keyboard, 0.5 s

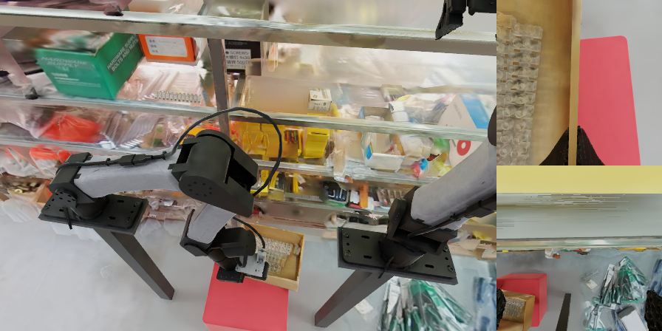R 374 230 466, 9 89 45, 99 -2 -17, 94. L -2 794 246, 46 88 -10, -25 2 -97, 4. Camera 1243, 0 78 62, 100 0 0

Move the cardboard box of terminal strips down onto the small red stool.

L> a14 f59 s7 j1 x3
